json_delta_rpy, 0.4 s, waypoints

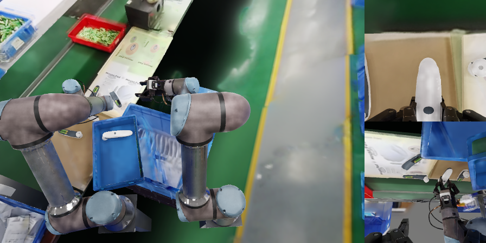R 566 143 292, 27 89 -37, -96 29 0, 71. L 573 504 60, 8 16 -98, 89 -46 0, 33. Camera -127 -50 1181, 49 -2 -87, -5 -100 0

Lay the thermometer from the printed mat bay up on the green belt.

{"right": {"position": {"x": -0.1, "y": 0.2, "z": 0.1}}, "left": {"position": {"x": 23.6, "y": -108.7, "z": 113.9}, "rotation": {"roll": -24.0, "pitch": 9.7, "yaw": 4.4}, "grip": 0.00}}
